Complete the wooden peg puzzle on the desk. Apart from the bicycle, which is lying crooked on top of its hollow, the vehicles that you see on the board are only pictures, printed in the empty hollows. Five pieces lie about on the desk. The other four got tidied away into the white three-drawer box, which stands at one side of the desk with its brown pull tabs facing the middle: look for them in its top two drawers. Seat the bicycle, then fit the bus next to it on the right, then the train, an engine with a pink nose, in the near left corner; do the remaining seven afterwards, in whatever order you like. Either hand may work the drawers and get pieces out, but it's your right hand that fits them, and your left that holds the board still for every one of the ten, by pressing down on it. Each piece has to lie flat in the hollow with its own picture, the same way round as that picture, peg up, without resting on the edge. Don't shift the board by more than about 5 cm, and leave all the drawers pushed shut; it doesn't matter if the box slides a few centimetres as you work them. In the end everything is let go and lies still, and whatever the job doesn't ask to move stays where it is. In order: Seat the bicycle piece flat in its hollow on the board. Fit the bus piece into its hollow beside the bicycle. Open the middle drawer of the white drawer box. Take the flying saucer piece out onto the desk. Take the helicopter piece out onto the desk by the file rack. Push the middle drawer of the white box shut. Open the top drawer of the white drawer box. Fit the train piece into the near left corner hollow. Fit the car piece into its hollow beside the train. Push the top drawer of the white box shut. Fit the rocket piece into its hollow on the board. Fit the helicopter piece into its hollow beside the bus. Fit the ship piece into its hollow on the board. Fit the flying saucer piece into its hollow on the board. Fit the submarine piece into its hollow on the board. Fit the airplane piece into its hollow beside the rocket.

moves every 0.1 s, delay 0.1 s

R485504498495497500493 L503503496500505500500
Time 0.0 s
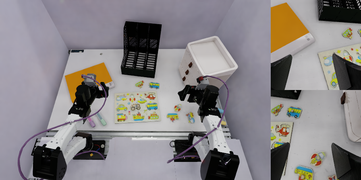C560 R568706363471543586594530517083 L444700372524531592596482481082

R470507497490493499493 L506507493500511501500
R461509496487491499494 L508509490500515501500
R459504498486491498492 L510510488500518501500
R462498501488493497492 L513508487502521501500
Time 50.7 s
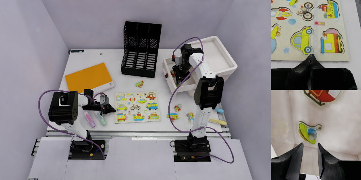C560 R564715384484598508594513532028 L463736346596529505508489401000

R499496500 L496510496497500506500
R499495499 L495510496497499506500
R499495498 L495511496497499506500
R499494498 L495510496497499506500
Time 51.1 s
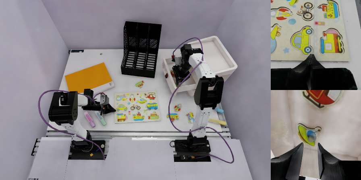C560 R564715385483598509594513532028 L463736346596529505508489401000

R499494498 L496510495497500506500
R500494498 L496511495497500506500
R500495498 L496511495497500506500
R500495498 L495511495497499506500
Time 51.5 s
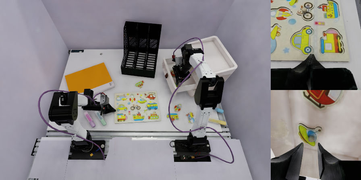C560 R564715385481598508594515532028 L463736346596529505508489401000

R500495499 L495511495497499507500
R500495499 L496511495497500507500
R500496499 L496511495497500506500
R500498499 L496510496497499506500
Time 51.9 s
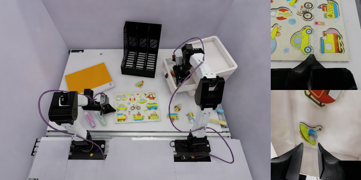C560 R564714385481598509593515532028 L463736346596529505508489401000

L495510496497499506500
L495510496497499506500
L495510496497499506500
R500505500 L496510495497500506500
R500508501 L496511495497500506500
R500512501 L496511495497500506500
R499515502 L495511496497499506500
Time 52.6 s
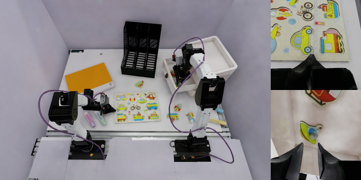C560 R564714384481598509593515532028 L463736346596529505508489401000

R499515504 L495511495497499506500
R499513506 L496511495497500507500
R499509507 L496511495497500507500
R499506507 L496511495497500506500
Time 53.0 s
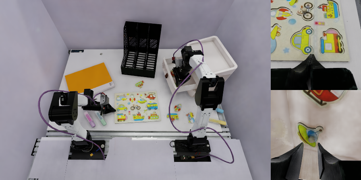C560 R564717383481598507594516532028 L463736346596529505508489401000

R499504507 L495510496497499506500
R499504506 L495510496497499506500
R499504505 L495510495497499506500
R499504504 L496510495497500506500
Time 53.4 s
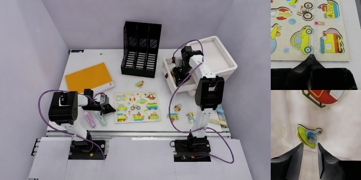C560 R564718384481598509593515532028 L463736346596529505508489401000

R499504503 L496510495497500506500
R500504501 L496511495497500506500
R500503500 L495511496497499506500
R500503499498500499493 L495511496497499506500
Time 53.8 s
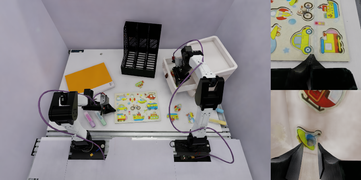C560 R564718385481598510593515532028 L463736346596529505508489401000

R500503499498500499493 L495511495497500506500
R500502499498500499495 L496511495497500507500
R501502499 L496511495497500507500
R501502499 L496511495497499506500
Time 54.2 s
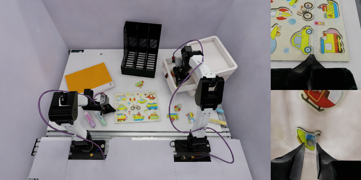C560 R564718385481598510593515532021 L463736346596529505508489401000

R501501499 L495510496497499506500
R501500500499501499478 L495510496497499506500
R501500500499501500478 L495510496497500506500
R501500500499500500487 L496510495497500506500
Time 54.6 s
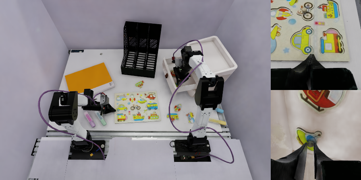C560 R564718385481598509594515532013 L463736346596529505508489401000

R500500500500500500488 L496510495497500506500
R499500500500500500488 L496511496497500506500
L495511496497499506500
R501490500 L495511495497499506500
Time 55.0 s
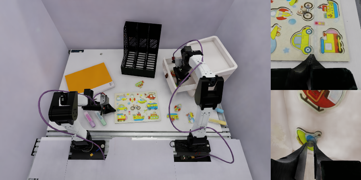C560 R564718385481598509594515532012 L463736346596529505508489401000

R503479500 L496511495497500507500
R502462501503500501490 L496511495497500507500
R501448501507500502490 L496511495497500506500
R500441498508500503490 L495510496497499506500
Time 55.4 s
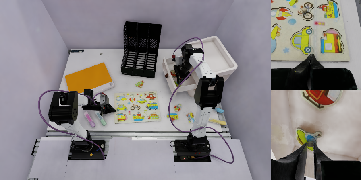C560 R564715385482598508594515532012 L463736346596529505508489401000

R500436495509500504490 L495510496497499506500
R496437487509491504490 L495510496497499506500
R491440479508483504490 L496510495497500506500
R487455471507475503490 L496511495497500506500
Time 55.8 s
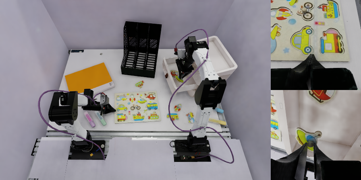C560 R564700386481597514593514534012 L463736346596529505508489401000

R483467468506471502490 L496511495497500506500
R481478468506469502490 L495511495497499506500
R478486467505467502490 L495511495497499506500
R479491469504467502490 L496511495497500507500
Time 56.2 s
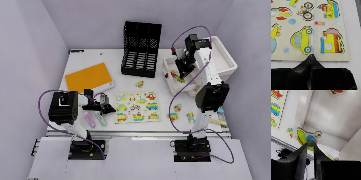C560 R562693379478597512583512555012 L463736346596529505508489401000

R480493471505467501490 L496511495497500507500
R481493472506467501490 L496511495497500506500
R481493471506467501490 L495510496497499506500
R481492473507468501490 L495510496497499506500
